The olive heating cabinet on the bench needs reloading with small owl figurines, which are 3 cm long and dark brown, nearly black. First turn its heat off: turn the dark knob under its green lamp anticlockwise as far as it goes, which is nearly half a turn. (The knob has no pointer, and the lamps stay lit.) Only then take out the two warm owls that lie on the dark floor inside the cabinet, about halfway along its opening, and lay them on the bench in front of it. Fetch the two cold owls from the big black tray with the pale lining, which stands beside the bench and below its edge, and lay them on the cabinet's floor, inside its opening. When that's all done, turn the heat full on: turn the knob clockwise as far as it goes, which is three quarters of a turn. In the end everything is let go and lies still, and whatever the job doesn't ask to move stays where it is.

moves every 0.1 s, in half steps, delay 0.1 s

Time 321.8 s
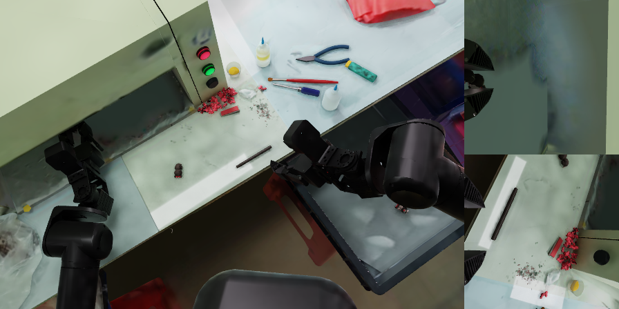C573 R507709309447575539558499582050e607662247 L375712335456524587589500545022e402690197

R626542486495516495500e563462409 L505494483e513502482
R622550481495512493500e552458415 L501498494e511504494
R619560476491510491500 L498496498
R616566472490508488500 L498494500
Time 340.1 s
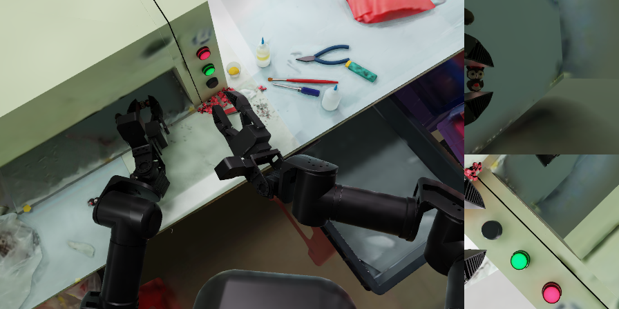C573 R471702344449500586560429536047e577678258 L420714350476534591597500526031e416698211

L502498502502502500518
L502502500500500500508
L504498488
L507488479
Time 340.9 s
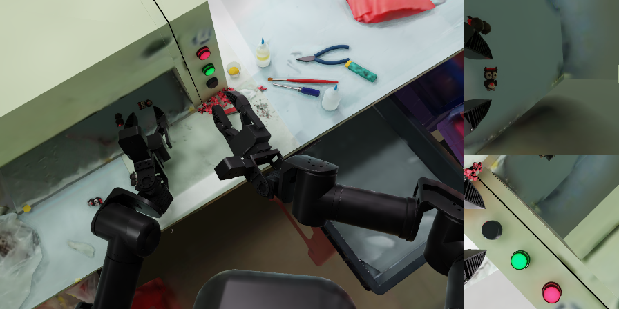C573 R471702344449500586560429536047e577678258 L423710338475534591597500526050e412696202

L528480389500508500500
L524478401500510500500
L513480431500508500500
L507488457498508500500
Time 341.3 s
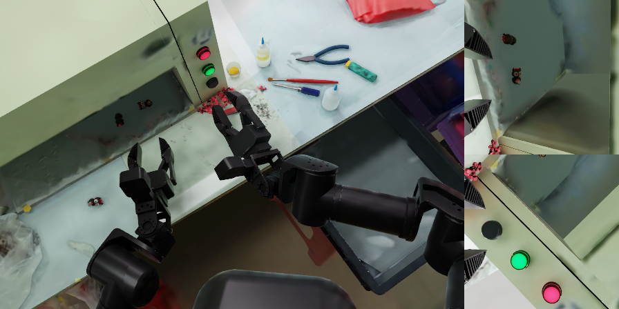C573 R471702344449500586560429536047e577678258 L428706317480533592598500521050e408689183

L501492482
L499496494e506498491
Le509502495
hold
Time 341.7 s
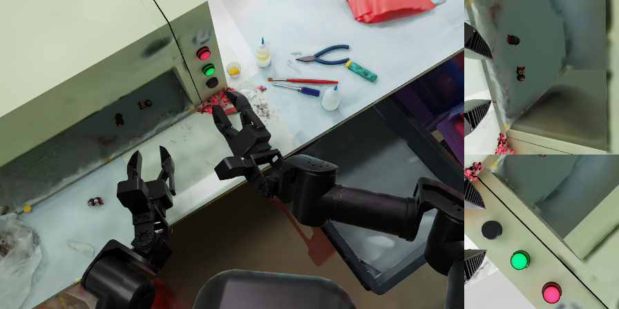C573 R471702344449500586560429536047e577678258 L429705313483534592598500518050e407685178

hold
hold
R493502517522500465500
R486504534541500432500
R479498541547498420500
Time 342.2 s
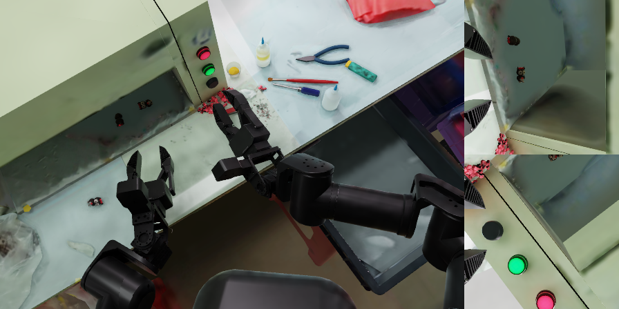C573 R470702346450500586547416528047e575676261 L429705313483534592598500518050e407686178

R479500541547498418500
R483500530533498445500e462474533
R489500518517500470500e478492513
R501508508506502489460
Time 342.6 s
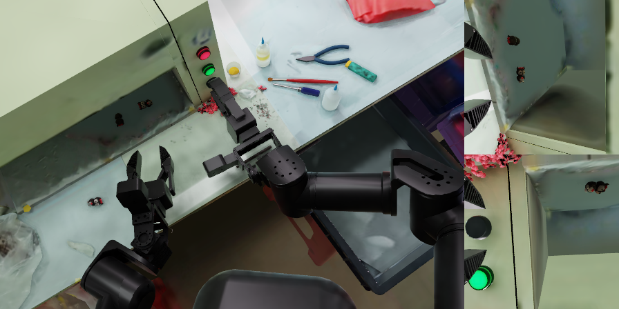C573 R466702353449500586503400502047e567668270 L429705313483534592598500518050e407686178

R500502502502500498460
R502502502500500498462
R502504500500500498471
R502504500500500500471
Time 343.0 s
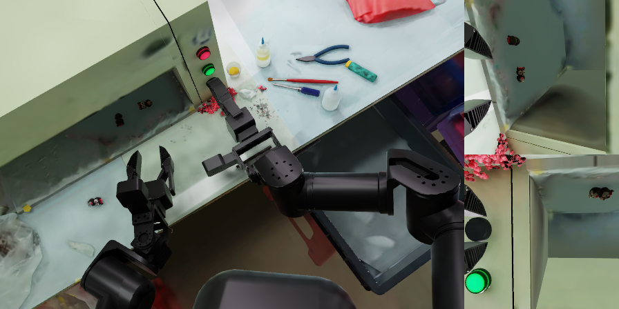C573 R466702353449500586500400500030e566669271 L429705313483534592598500518050e407686178

R502504500500500500471
R502502500481500527490
R502502500465500557490
R502502500451500581490
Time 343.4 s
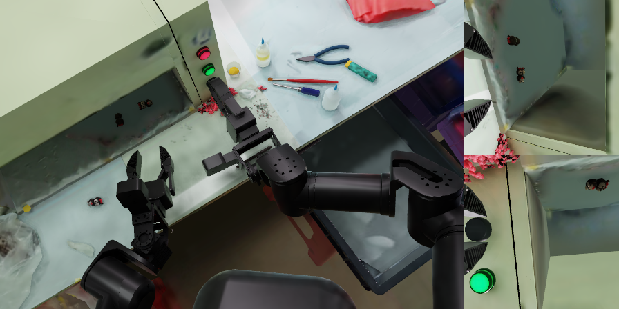C573 R466702353449500586514401508030e567671268 L429705313483534592598500518050e407686178

R502502500444500594490
R502502500442500598490
R502502500442502598490e480564432
R502502500442502598490e467562430
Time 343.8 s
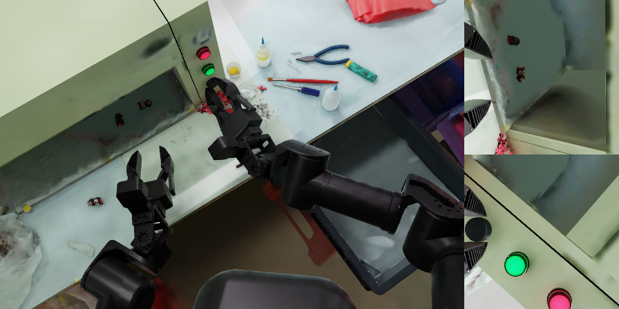C573 R466702353448500586570443542030e568681258 L429705313483534592598500518050e407686178

R502502500440502598490
R502502500442502596490
R502500500442502596490
R502502500442502598490
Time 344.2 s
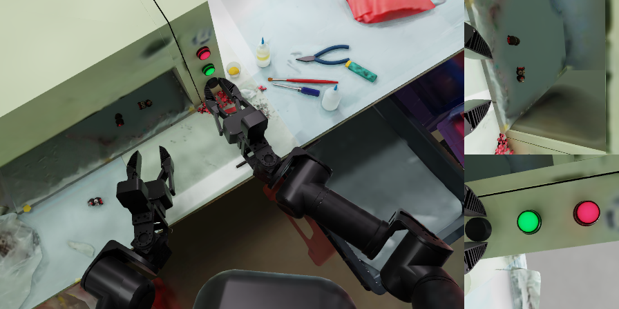C573 R465702353448501586580535548030e559692244 L429705313483534592598500518050e407686178

R502502500444502596490
R502502500442502596490
R502502498440502596490
R502502498449502581490
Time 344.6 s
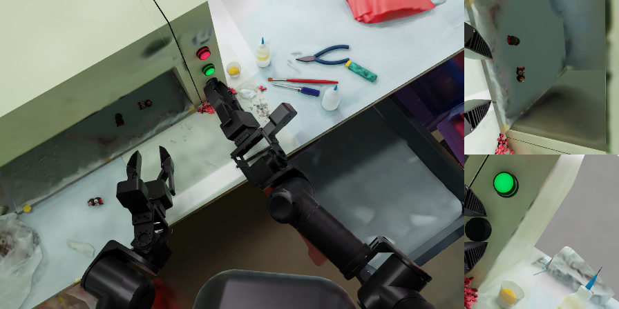C573 R465702353449500586538589523030e551696236 L429705313483534592598500518050e407686178

R502502500458500570490e490504488
R502502500478500539520
R502504500495500505520
R502504500498500498517
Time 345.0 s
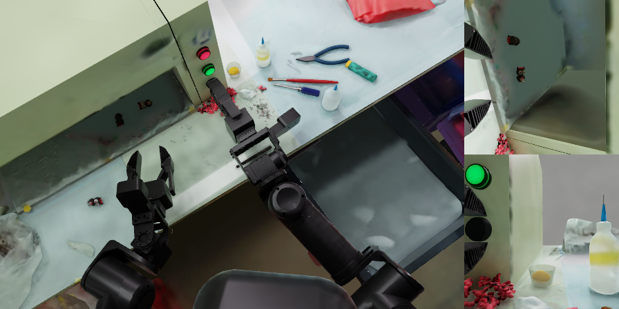C573 R465702353449500586500600500041e548697232 L429705313483534592598500518050e407686178

R502500500500500500507
hold
hold
hold
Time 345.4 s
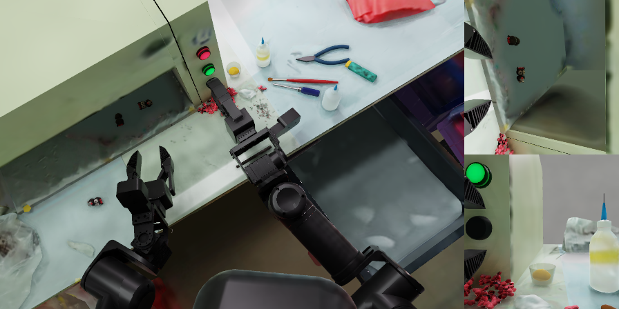C573 R465702353449500586500600500048e549697233 L429705313483534592598500518050e407686178

hold
R502500500517500468500
R502500500536500439500
R500500502549500419500
R496504499556500406500e547476558
R496502499558498402500e549470562
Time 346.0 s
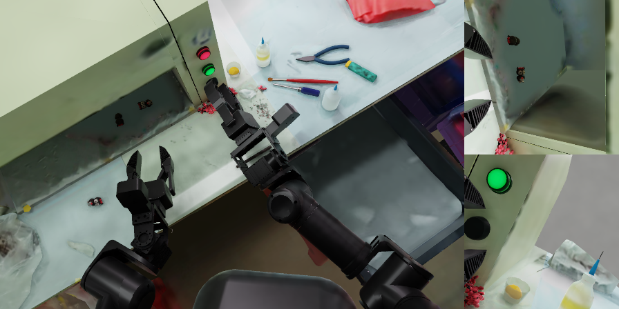C573 R466702353450500586546584527048e554695238 L429705313483534592598500518050e407686178

R496500499560498400500
R496502501558498400500
R496502501558498400500
R498496502552498413500
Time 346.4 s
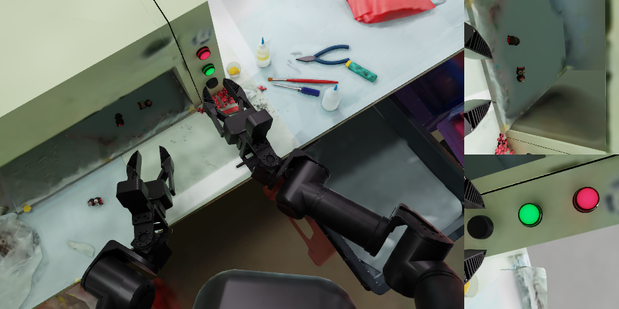C573 R466703353450500586586514550048e563688250 L429705313483534592598500518050e407686178

R496498497544498426500
R496498497523498459460e510488514
R496496499506498491460e501502496
R500500500500500502462
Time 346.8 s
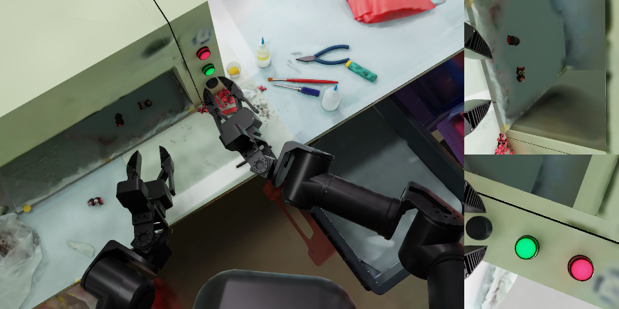C573 R466702353449500586580465548034e568683257 L429705313483534592598500518050e407686178

R500500500500502500471
R500500500500502500471
R500500500500500500471
R500500500483500530490
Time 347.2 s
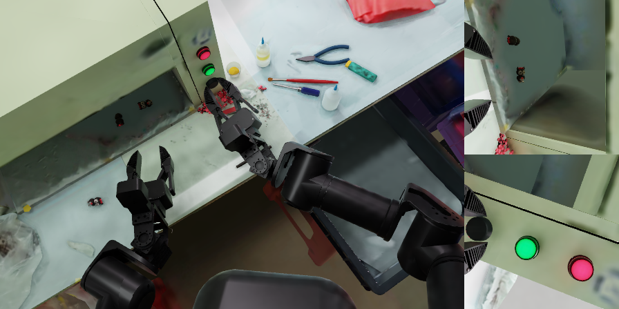C573 R466702353449500586581466548030e567684255 L429705313483534592598500518050e407686178

R500500500464500561490
R500500500450502583490
R500500500442502596490
R502500500442502600490
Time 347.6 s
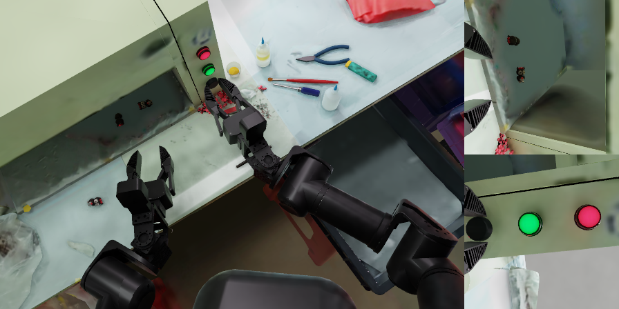C573 R466703353448500586584521550030e563689249 L429705313483534592598500518050e407686178

R502500500442502598490
R502500500442502598490
R502500500440502600490
R502502500448500585490
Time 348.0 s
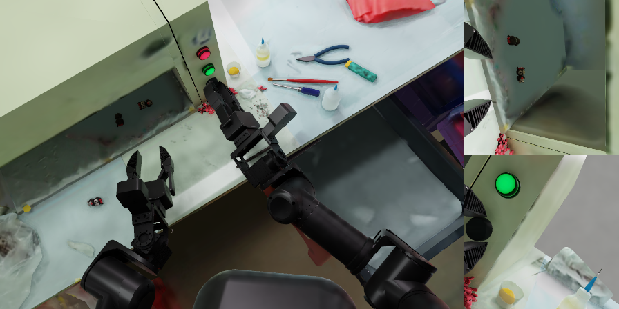C573 R465702353449500586540589524030e554695238 L429705313483534592598500518050e407686178

R502502500456500572490
R504502503475502541490
R506502503492502511490
R504504503e507498505
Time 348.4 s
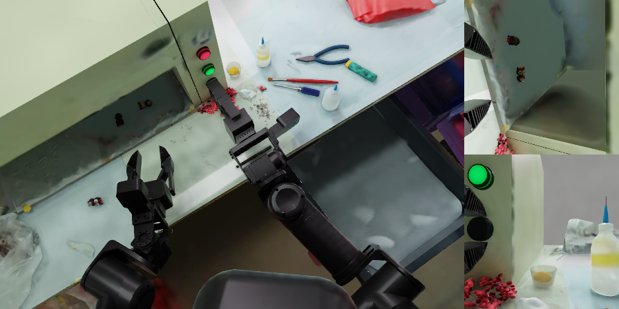C573 R465702353448500586500600501030e549697233 L429705313483534592598500518050e407686178

R504504503
R504504503
R504504503
R504504503
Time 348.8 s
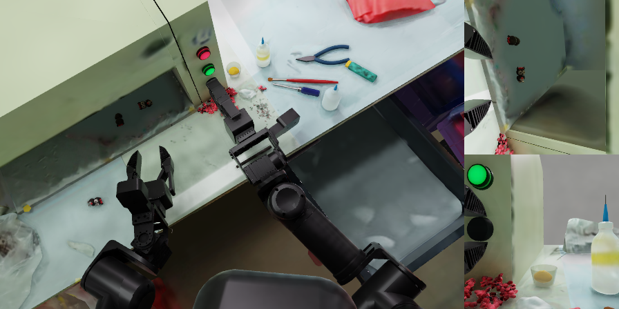C573 R465702353449500586500600500030e549697233 L429705313483534592598500518050e407686178

R504504503
R504504503
R504504503
R504504503
R504504503
R504504503
R504504501500500498520
R504504501500500498520
R504504501500500500517
R498498500500500500507e525492524
R504498490e535494522
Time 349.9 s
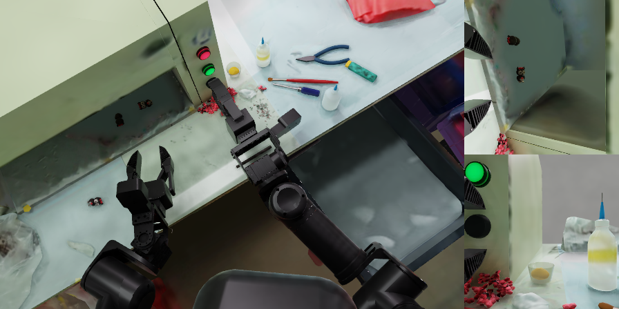C573 R466704353450501586499600499047e551697233 L429705313483534592598500518050e407686178

R505492479
R521498457501498496500
R536500439502500490500
R543492434508500477500
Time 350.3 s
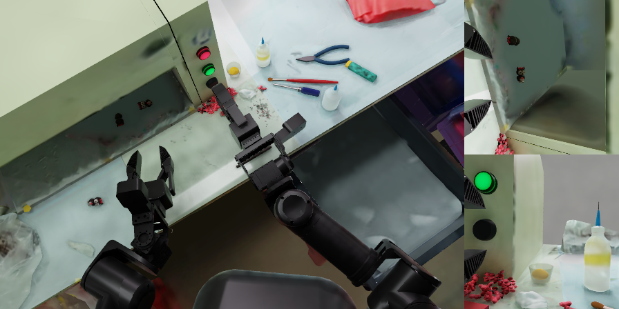C573 R469702347449501586504600501048e558697233 L429705313483534592598500518050e407686178

R539486433512498465500e581490485
R528486452510498473500e565488498
R513490468506498485500
R506496485
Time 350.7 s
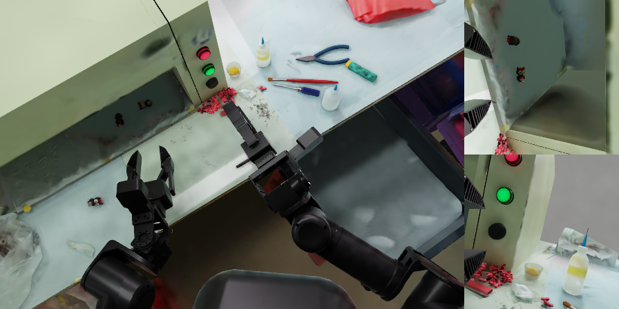C573 R477699337449505586524597509048e570696229 L429705313483534592598500518050e407686178

R503502494
R501504496
R501504496
R501504496
R501506496
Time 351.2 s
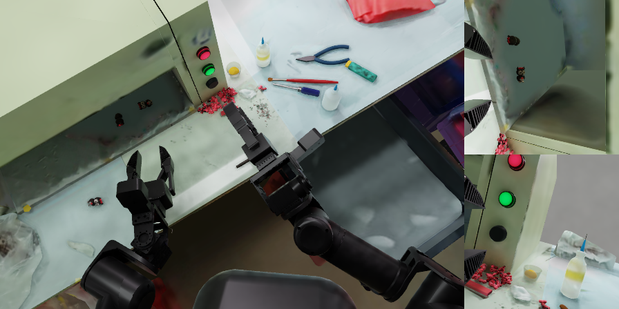C573 R477699336449505586526596510048e572696228 L429705313483534592598500518050e407686178

hold
hold
hold
hold
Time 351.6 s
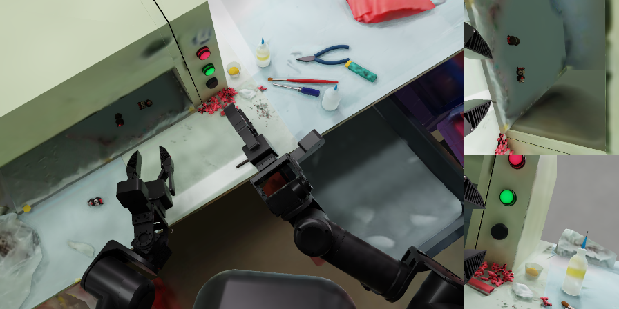C573 R477699336449505586525596509048e572696228 L429705313483534592598500518050e407686178

hold
hold
hold
hold
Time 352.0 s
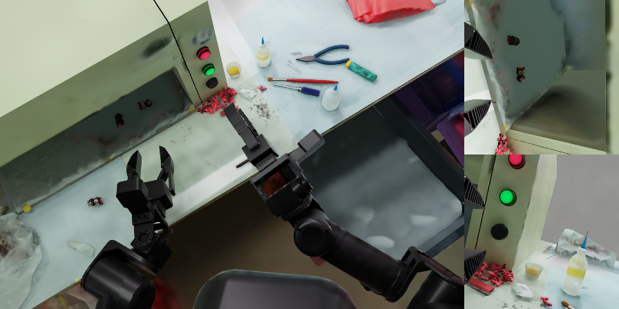C573 R477699336449505586525596509048e572696228 L429705313483534592598500518050e407686178

hold
hold
hold
hold
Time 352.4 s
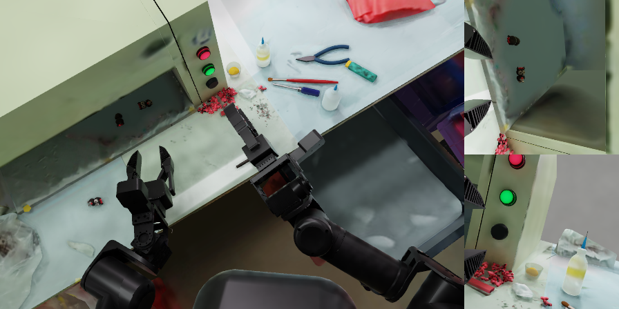C573 R477699336449505586525596509048e572696228 L429705313483534592598500518050e407686178

hold
hold
hold
hold
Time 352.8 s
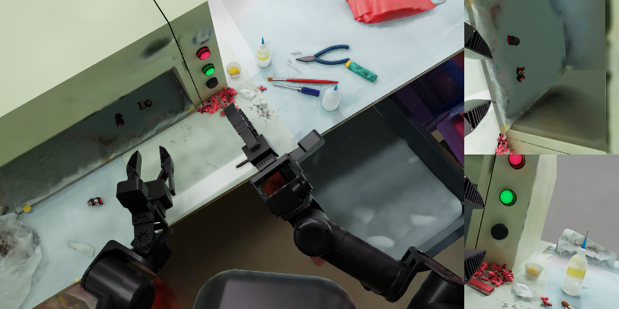C573 R477699336449505586525596509048e572696228 L429705313483534592598500518050e407686178

done
